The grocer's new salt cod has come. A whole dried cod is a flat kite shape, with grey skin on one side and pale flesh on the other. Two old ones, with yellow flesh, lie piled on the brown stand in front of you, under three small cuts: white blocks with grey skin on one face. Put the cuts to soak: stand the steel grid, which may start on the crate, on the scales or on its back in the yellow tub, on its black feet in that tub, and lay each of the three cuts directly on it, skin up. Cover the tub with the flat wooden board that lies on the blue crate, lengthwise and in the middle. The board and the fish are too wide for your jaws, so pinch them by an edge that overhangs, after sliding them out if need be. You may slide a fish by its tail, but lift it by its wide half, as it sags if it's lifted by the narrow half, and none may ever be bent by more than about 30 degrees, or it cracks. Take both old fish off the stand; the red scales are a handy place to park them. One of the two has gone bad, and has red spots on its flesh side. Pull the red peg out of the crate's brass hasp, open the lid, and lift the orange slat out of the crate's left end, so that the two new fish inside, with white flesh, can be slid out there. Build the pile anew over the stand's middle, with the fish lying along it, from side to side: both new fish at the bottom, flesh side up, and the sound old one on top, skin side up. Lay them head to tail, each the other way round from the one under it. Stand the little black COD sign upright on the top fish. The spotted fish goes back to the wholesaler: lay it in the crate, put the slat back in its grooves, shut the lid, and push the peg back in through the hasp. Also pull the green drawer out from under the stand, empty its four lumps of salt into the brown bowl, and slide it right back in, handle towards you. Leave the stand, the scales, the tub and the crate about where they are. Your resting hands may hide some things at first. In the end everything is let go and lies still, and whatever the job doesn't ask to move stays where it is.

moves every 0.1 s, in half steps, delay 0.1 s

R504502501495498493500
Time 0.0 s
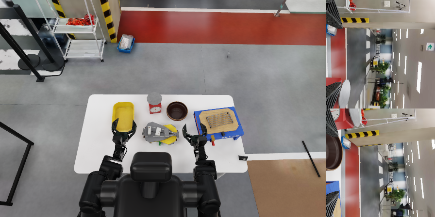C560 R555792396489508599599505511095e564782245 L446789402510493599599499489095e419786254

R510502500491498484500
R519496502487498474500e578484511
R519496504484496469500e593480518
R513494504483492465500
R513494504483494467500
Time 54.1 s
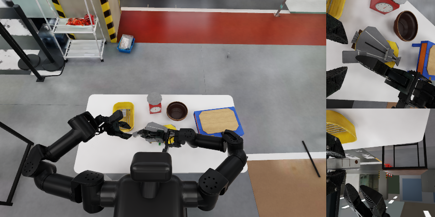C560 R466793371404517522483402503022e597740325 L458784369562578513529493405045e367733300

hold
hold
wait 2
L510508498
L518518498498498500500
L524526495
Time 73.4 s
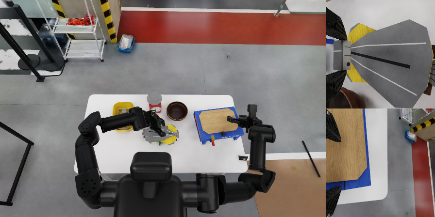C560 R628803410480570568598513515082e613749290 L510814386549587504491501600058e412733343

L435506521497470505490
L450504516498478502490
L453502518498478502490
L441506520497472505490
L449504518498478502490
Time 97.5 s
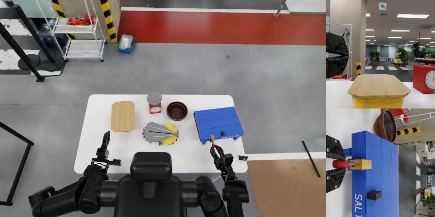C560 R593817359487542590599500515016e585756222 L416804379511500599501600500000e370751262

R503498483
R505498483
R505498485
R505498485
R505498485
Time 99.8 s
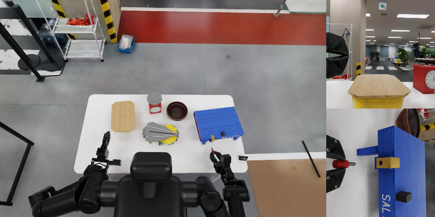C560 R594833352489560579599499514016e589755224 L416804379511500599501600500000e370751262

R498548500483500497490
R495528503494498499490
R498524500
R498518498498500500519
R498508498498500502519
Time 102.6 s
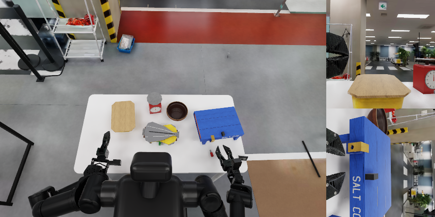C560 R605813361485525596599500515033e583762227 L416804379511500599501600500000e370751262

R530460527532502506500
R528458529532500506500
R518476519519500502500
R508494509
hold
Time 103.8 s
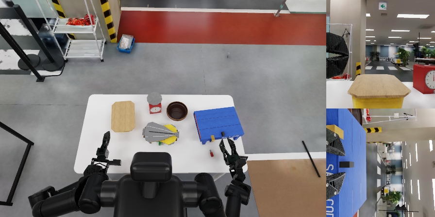C560 R609806371485505599599500515033e581772237 L416804379511500599501600500000e370751262

R494500540
R498500523
R500498508
R502500502500500500467
R502500500500500500467
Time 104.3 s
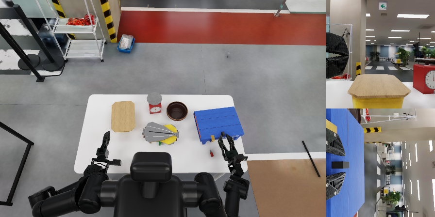C560 R608806376485505599599500515029e582773241 L416804379511500599501600500000e370751262

R500500500500500500476
R498498500500500500487
R498498500500500500487
R498500500500500500487
R499474504491500498490
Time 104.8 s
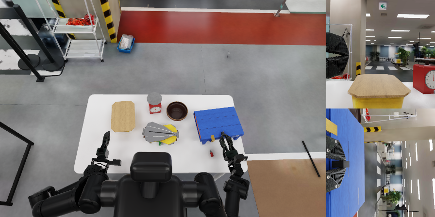C560 R609806376486505599599500515014e583772240 L416804379511500599501600500000e370751262

R498450509483500497490
R496416519476498494490
R495398525472498493490e580424480
R493388536472496491490
R491390545473496489490
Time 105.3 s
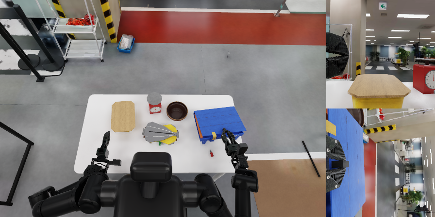C560 R608792380486530594599503514015e597759239 L416804379511500599501600500000e370751262

R491394555476498491490
R488396564476496491490
R488404574478496490490
R487406580478496492490
R486420584476498493490
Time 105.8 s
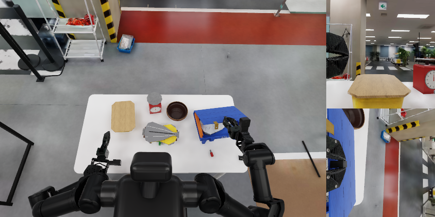C560 R606772395488554583599502513014e616740259 L416804379511500599501600500000e370751262

R487430588478498492490
R488448582480496494490
R490460575480498494490
R496470562484500493490
R496480562484498493490
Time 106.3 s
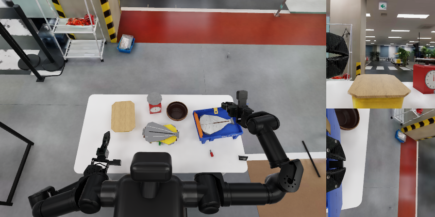C560 R603762412488568573599502514014e623708285 L416804379511500599501600500000e370751262

R496482570485500495490
R496486564486500493490
R495492566488500492490
R496496570487500494490
R495500568487500494490
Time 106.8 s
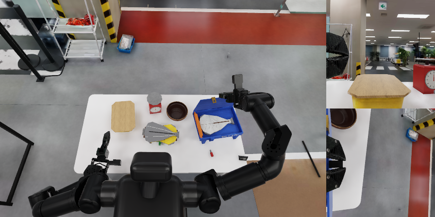C560 R600759427489577563599501515014e610685307 L416804379511500599501600500000e370751262

R496504564489502494490
R500504539495502495521
R503502516500500498521
R504500501500500500518
R504498501500502500508
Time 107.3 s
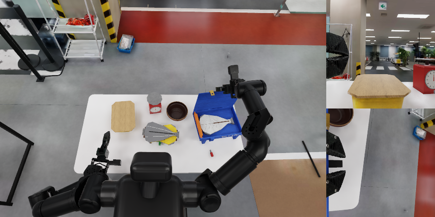C560 R599759437491581558599500515031e598682322 L416804379511500599501600500000e370751262

R504498501
hold
hold
hold
R501480485
R504460471
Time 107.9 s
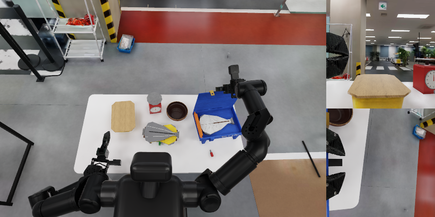C560 R599759436492581558599500515033e599681320 L416804379511500599501600500000e370751262

R507444466
R509446465
R506468478
R503488493
R504502497
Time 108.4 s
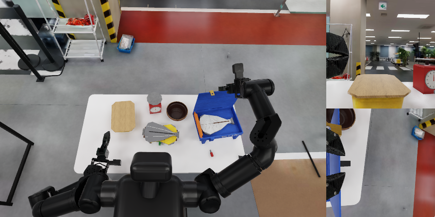C560 R600749430491581558599500515033e602678314 L416804379511500599501600500000e370751262

R504502497
R504502497
R504502497
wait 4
R507506474508502498500
R514510446514506499500
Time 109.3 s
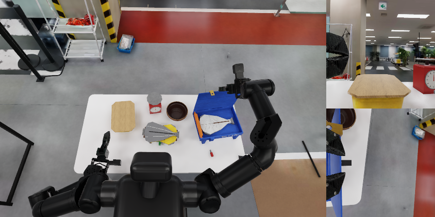C560 R601749428493580560599498514033e605681310 L416804379511500599501600500000e370751262

R504520430517508503500
R490522431517506505500
R482524430517504505500
R488512460511504504500
R469518469509502504500
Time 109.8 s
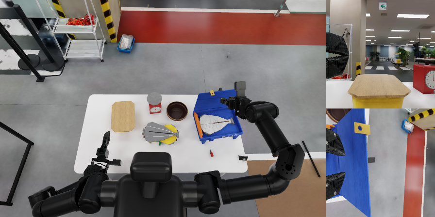C560 R602755412497572569600498507033e621697289 L416804379511500599501600500000e370751262

R461524467510502500500
R446540456509502504500
R462526471505502505500
R460524475505500503500
R456528472506502501500
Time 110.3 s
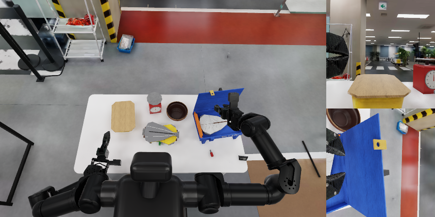C560 R594761405499567574600497504033e624714281 L416804379511500599501600500000e370751262

R442540465507502503500
R461526477
R460528475505500503500
R458532472506502501500
R442544463505502503500
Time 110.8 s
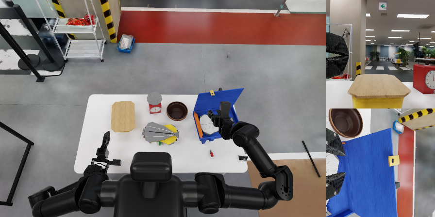C560 R583769398500563578600497503033e623728277 L416804379511500599501600500000e370751262

R460530475
R460532473502500502500
R457532470506502499500
R443546458502502502500
R460534471
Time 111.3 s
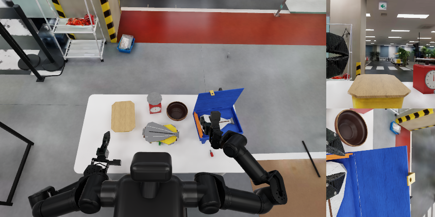C560 R572777391502559580600497500033e620738272 L416804379511500599501600500000e370751262

R460532473502500502500e486536482
R457534470506502501500e481546477
R441544461505502503500
R460534471
R458534472501500504500
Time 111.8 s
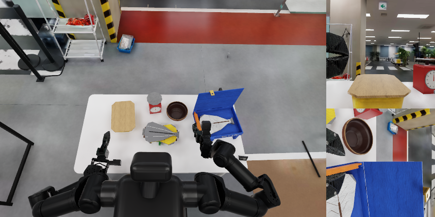C560 R562786384502557582600497499033e616747268 L416804379511500599501600500000e370751262

R457534470504502501500
R443546458503502504500
R460532471
R459534469501502504500
R457534470506504501500
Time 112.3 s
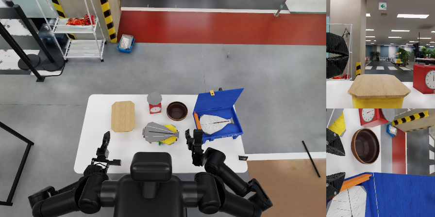C560 R553792378504552585600497497033e611756263 L416804379511500599501600500000e370751262

R440548457503502504500
R457536470
R460534471500500502500
R457536470506502499500
R445550458502502502500
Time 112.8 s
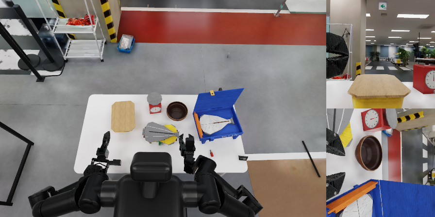C560 R543799371505548588600497495033e604763258 L416804379511500599501600500000e370751262

R461538467
R462536473500502502500
R456538476504504501500
R440552465503502504500
R461536477
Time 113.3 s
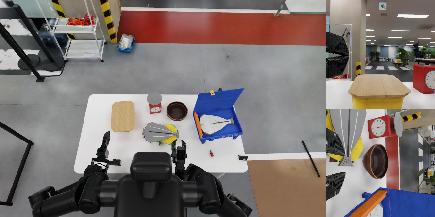C560 R530809364507544590600498493033e593771253 L416804379511500599501600500000e370751262

R460538482500502502500
R455540487
R439552480502502502500
R461534487
R458540492500500502500
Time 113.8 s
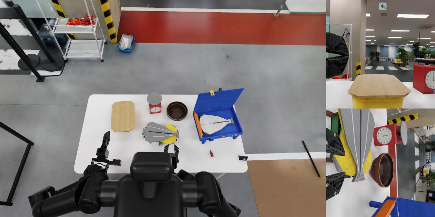C560 R519819360508542590600499492033e582777250 L416804379511500599501600500000e370751262

R453540499504502499500
R444550495502502500500
R460536496
R469528500502500502500
R472526502e463512499
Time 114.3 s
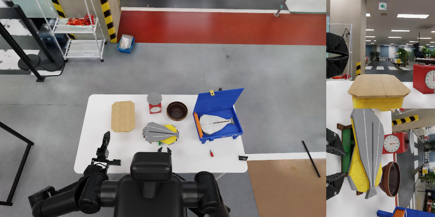C560 R509827360509539592600500491033e572781251 L416804379511500599501600500000e370751262

R471528498e463510499
R477522498500502500500
R482518500
R485514499
R490512500502502500500
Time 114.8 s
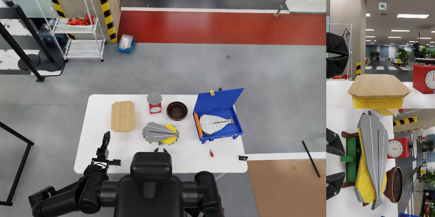C560 R503832360509539592600500491033e566784252 L416804379511500599501600500000e370751262

R490510500e495506517
R489512498e500506520
R490510500
R496510501
R498504500
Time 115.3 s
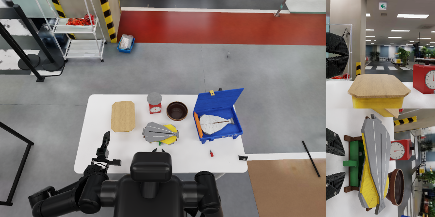C560 R501834359509538592600500490033e565785254 L416804379511500599501600500000e370751262

hold
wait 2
R502506510
R500510520
R502514532
R503514538
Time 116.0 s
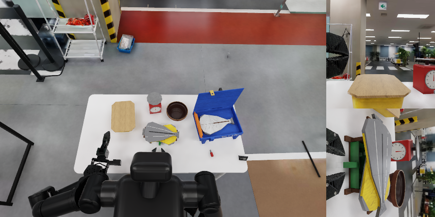C560 R500836363509538592600500491033e563785257 L416804379511500599501600500000e370751262

R506514540e499508537
R506512540e502506540
R505508527
R505506513
R503504504500500500467
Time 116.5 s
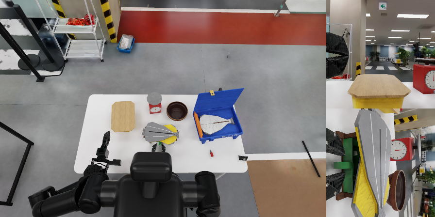C560 R501838370509538592600500490033e562787263 L416804379511500599501600500000e370751262

R502502502500500500467
R502502502500500500475
R500502502500500500487
R500502502500500500487
R502502500500500500487
R500500482
R497500462
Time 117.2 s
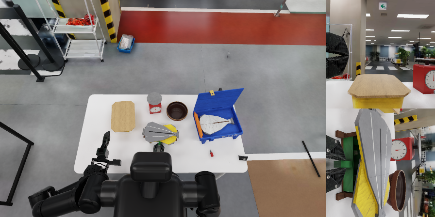C560 R501838369510537592599500490014e563787262 L416804379511500599501600500000e370751262

R494500440e516494480
R493498432e518492478
R495500456
R495500462
R498498462
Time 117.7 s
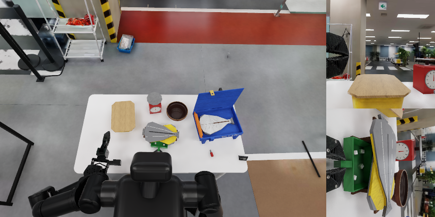C560 R500838358510537592599500490014e565785258 L416804379511500599501600500000e370751262

R495500456
R498500470
R498494478
R500488482
R498488482
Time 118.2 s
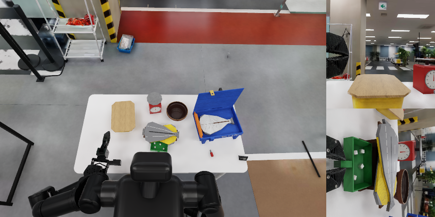C560 R499837351509538592599500490014e566784254 L416804379511500599501600500000e370751262

R499492484
R499492484e511498502
R501492485e511498502
R500490488
R500490492
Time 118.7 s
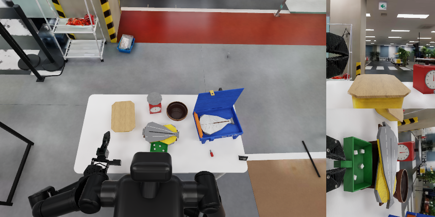C560 R499835347509538592599500490014e568784253 L416804379511500599501600500000e370751262

R499496494
hold
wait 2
R526500489500490500490
R549500478500480500490
R569502470502476498490
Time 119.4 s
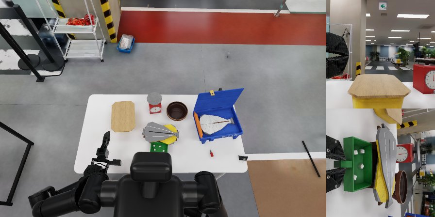C560 R503835344503538593600501497014e575781253 L416804379511500599501600500000e370751262

R571500469502476498490
R573502469500476498490
R547500482500486498490
R539490472501490494490
R538478458503490493490
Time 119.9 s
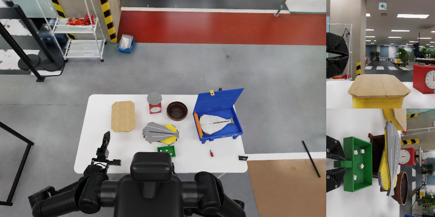C560 R516834338488537592599499513014e595769253 L416804379511500599501600500000e370751262

R548480444502488491490e554446483
R531490463501492494490e532464487
R534468485505492485490
R541436502511488475490
R539426541513488471490
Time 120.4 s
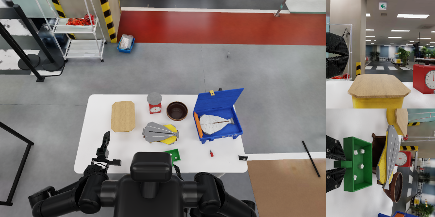C560 R525826330484535592596485522014e605759253 L416804379511500599501600500000e370751262

R529430576511488471490
R522424602513488473490
R519426604515488473490
R517426605515488475490
R517426605515490475490
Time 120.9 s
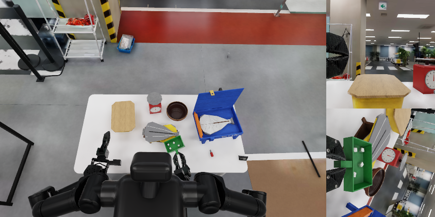C560 R531812351482532593586460530014e614750264 L416804379511500599501600500000e370751262

R519424604515490473490e513482536
R519424604515488475490
R521422604515490475490
R521424604515490473490
R512436593514490477490
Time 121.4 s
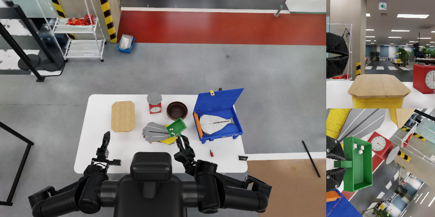C560 R535796375480527594570437534014e617747274 L416804379511500599501600500000e370751262

R512450581514492479490
R511460575513494481490
R505474548508496490490
R500490549508496488490
R496506562507494482490
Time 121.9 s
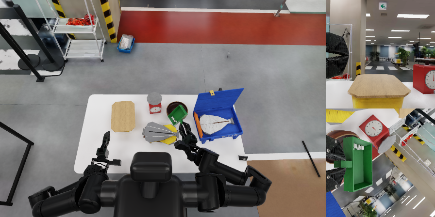C560 R537789391477523595557425532014e616748281 L416804379511500599501600500000e370751262

R497504576510494480490
R498498549508496488490
R494514544506498489490
R491528555507496484490
R487534560507496484490
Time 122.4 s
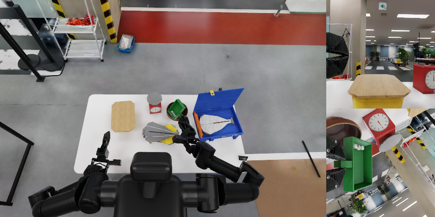C560 R536793405477520595544415529014e611754288 L416804379511500599501600500000e370751262

R490520543506496489490
R491516535504496491490
R493516534504498491490e478522514
R494516532505498493490e478522513
R493512526505498495490
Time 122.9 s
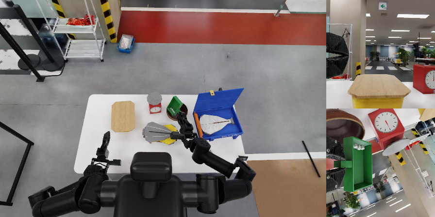C560 R534799414475519595535410527014e605759293 L416804379511500599501600500000e370751262

R498510521503498495490
R495508515501498496490
R495504515
R495504515504500497490
R497504515504498497490
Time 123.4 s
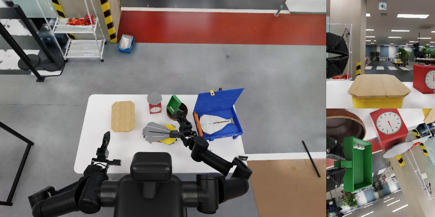C560 R534801418475518595531408525014e603761296 L416804379511500599501600500000e370751262

R497506515503498495490
R498500511
R497498505506496478490
R498498502512492457490
R498498500514490448490
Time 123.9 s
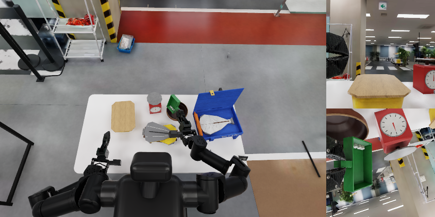C560 R533802420475517595513403521014e602761298 L416804379511500599501600500000e370751262

R498500500514490448490
R502500502514492448490
R502500502512492449490
R500500500512490449490
R502498502514490448490
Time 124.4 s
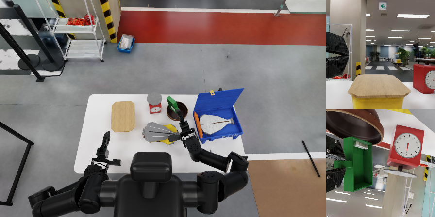C560 R532802420474517595466406508014e602757304 L416804379511500599501600500000e370751262

R505500503514492448490
R505500503514492448490
R505500503514490448490
R505500503514490448490
R507500503514492446490e504490507
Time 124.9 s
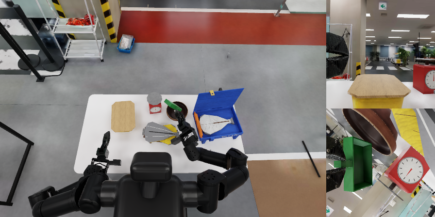C560 R532802420474517595427432492014e602754308 L416804379511500599501600500000e370751262

R505500503514492448490e505490505
R507498505514492448490
R507498505514492448490
R507496505508496470490
R507496505502500491490
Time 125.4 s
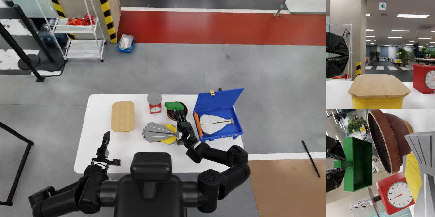C560 R533803420475518595407469481014e603751310 L416804379511500599501600500000e370751262

R505496503
hold
R502498502491506536490
R502498502481512571490
R498498498479516582490
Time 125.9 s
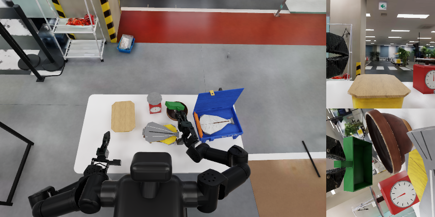C560 R534803420475518595416446488014e603752309 L416804379511500599501600500000e370751262

R491496498480516584490
R491494498480516584490
R494492499480514584490
R496490501480514584490e496532460
R498490502480516584490e496532458
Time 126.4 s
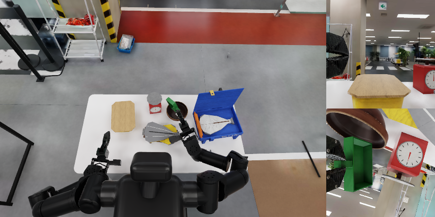C560 R533803420474518595476404512014e602758302 L416804379511500599501600500000e370751262

R502492502480518585490
R500490500480516584490
R500490502489510549490
R503490504501504514490
R498496500
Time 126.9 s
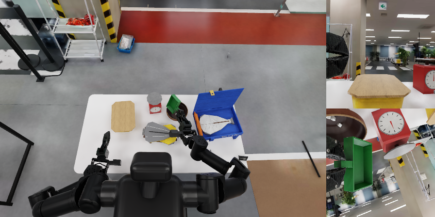C560 R533802420475517595529407524014e601763295 L416804379511500599501600500000e370751262

hold
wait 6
R505498475495502507490
R510498447493504514490
R515498430491506516490
R516500427491506518490
